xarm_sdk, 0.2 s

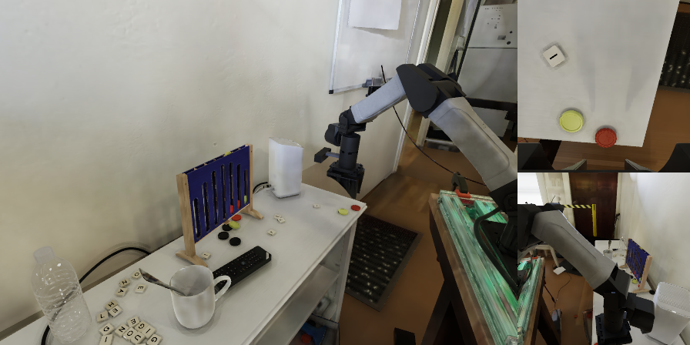R 299 -310 62, 1 -1 -100, -22 -98 0, 42. Camera 318 567 504, 32 -85 -41, -94 -35 0
arm.set_servo_cartesian([299.5, -310.0, 61.6, 179.7, -0.4, -12.6])
arm.set_gripper_position(487)

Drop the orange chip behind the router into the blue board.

arm.set_servo_cartesian([297.9, -308.3, 59.3, 179.8, -0.1, -12.5])
arm.set_gripper_position(482)
